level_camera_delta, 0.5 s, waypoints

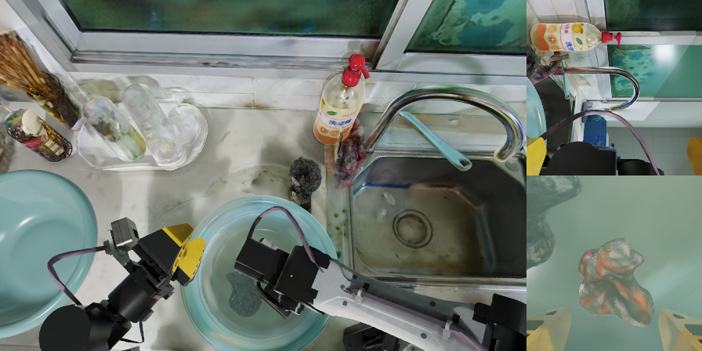R 55 721 42, 1 100 2, 64 -3 77, 59. L -109 512 94, 67 1 74, -1 -100 1, 92. Camera 768, 0 93 36, 100 0 0

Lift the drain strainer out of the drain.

R556395545507554508488 L500500500500500500501
